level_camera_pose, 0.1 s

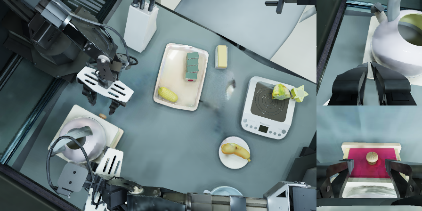R -171 676 120, -23 90 -38, 88 2 -48, 50. L -189 625 -54, -66 71 23, 33 0 94, 3. Camera 766, -1 98 18, 100 1 0
R457669280477590462588502452050 L453656237434571523533500594003

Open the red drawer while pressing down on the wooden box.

R457672279477590462588502452050 L452659236433570523532500595003
